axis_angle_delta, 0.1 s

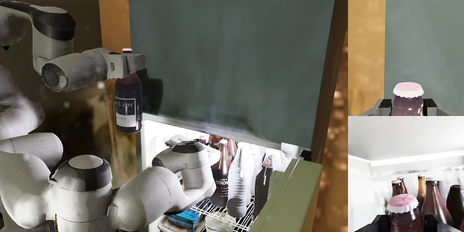R 641 -135 242, 88 47 -5, 46 -88 -13, 35. L 352 -127 594, 82 57 8, 57 -82 0, 33. Camera 84 -994 684, 43 85 -31, 89 -45 0

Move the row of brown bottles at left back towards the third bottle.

right position: -0.1 0.0 2.2; rotation: 0.40 -0.92 0.00 4.1; gripper: 0.0
left gripper: 0.0
